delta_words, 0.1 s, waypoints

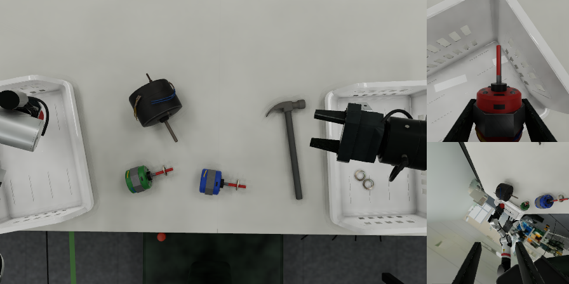R 201 606 30, -93 33 18, 6 60 -80, 55. L -490 792 69, -39 91 15, 33 -1 94, 70. Camera 896, -1 100 1, 100 1 0

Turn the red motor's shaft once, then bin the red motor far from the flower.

R right 4 down 1 away 3 tipaway 18 ccw 6 tipright 4 open 1 L right 2 down 38 near 5 tipnear 1 close 15
